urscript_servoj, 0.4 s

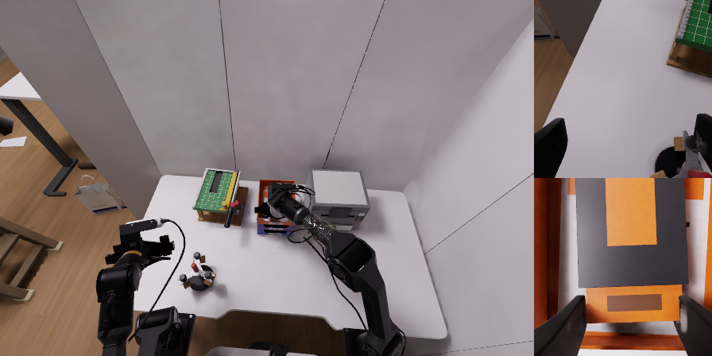R joints 44 126 -104 -18 60 46, 396 0 129, 34 3 -94, 8 -100 0, 60. L joints 16 34 -40 2 55 -2, 180 362 280, 66 23 -71, 31 -95 -2, 88. Camera -99 12 972, 62 4 -79, 8 -100 2
servoj([0.7630, 2.1916, -1.8186, -0.3151, 1.0505, 0.8056]) # right
rq_move(102) # right
servoj([0.2825, 0.5860, -0.6904, 0.0395, 0.9543, -0.0396]) # left
rq_move(31) # left

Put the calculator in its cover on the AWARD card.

servoj([0.7553, 2.1997, -1.7847, -0.3139, 0.9970, 0.8233]) # right
rq_move(206) # right
rq_move(30) # left
